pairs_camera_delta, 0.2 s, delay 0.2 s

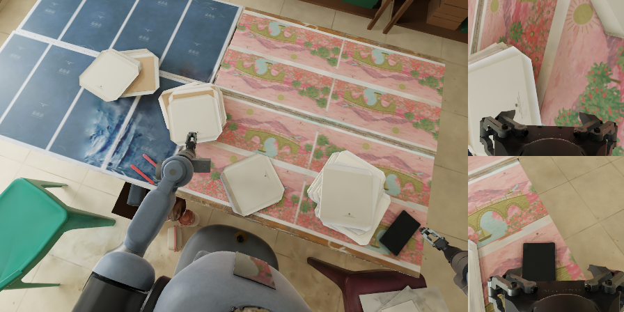R 678 284 829, 29 -3 96, 71 68 -19, 102. L -159 -41 1004, 3 -30 95, -6 95 30, 100. Camera 994, 1 -29 -96

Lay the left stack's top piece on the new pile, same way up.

R: position x=+0 y=+0 z=+0 grip=+1 | L: position x=-4 y=-18 z=-5 rotation rx=+15.6 ry=+0.8 rz=-0.4 grip=-1
